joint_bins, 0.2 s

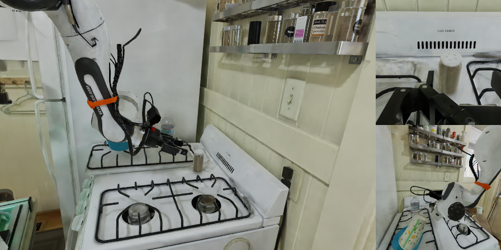R joints -2 18 24 -136 -132 130 -30, 616 143 111, 90 -22 -38, -23 -97 1, 75. Camera 260 -556 470, 44 84 -32, 89 -45 6

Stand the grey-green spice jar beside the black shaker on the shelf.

129 130 128 128 128 127 129 219
